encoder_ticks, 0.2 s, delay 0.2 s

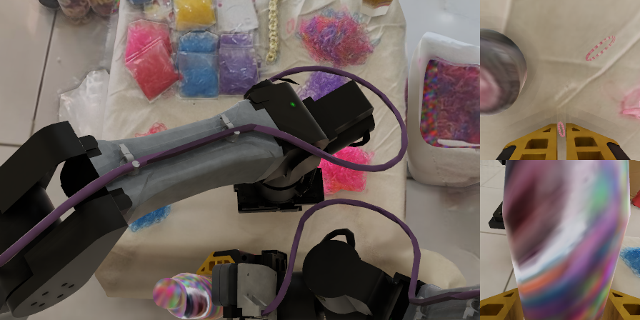R joints 66 100 18 61 -24 -13, 90 57 288, -2 95 -32, 100 5 7, 47. L joints -55 122 88 -57 1 -61, 225 -17 238, -1 0 -100, 10 -100 0, 2. Camera 1 3 1080, 31 3 -95, 6 -100 -1
2799,3180,2257,2738,1776,1898,47,1420,3434,3054,1402,2055,1357,2

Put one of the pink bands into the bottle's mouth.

2799,3180,2257,2738,1776,1898,4,1419,3358,3062,1351,2060,1544,0
